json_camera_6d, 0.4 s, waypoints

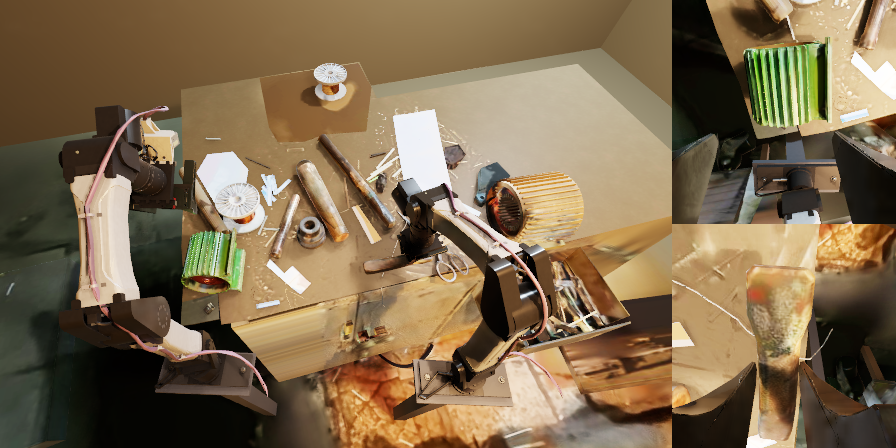R 192 86 915, 19 45 87, 27 83 -49, 32. L -352 -37 749, 2 10 99, 100 2 -2, 87. Camera 1064, 0 -54 -84
{"right": {"position": [0.192, 0.086, 0.915], "rotation": [0.944, -0.328, -0.039, 0.268, 0.830, -0.490], "gripper": 0.032}, "left": {"position": [-0.352, -0.037, 0.749], "rotation": [0.020, -0.995, 0.102, 1.000, 0.017, -0.024], "gripper": 0.087}}

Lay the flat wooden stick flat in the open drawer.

{"right": {"position": [0.353, 0.123, 0.909], "rotation": [0.937, -0.349, -0.024, 0.287, 0.807, -0.516], "gripper": 0.000}, "left": {"position": [-0.352, -0.037, 0.749], "rotation": [0.019, -0.995, 0.101, 1.000, 0.017, -0.024], "gripper": 0.087}}
